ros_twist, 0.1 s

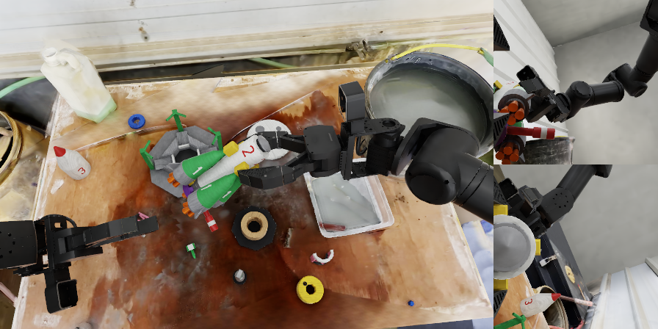R 416 -12 235, -1 99 -15, 92 -5 -39, 74. L 326 167 192, 11 -94 32, 26 -29 -92, 59. Camera 155 -5 761, 44 -3 -90, -7 -100 0

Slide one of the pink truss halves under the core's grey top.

right_twist: {linear: {x: 0.063, y: 0.055, z: -0.023}, angular: {x: -0.56, y: -0.13, z: 0.20}}
right_gripper: {position: 0.032}
left_twist: {linear: {x: -0.005, y: -0.015, z: 0.006}, angular: {x: -0.04, y: 0.00, z: -0.04}}
left_gripper: {position: 0.059}
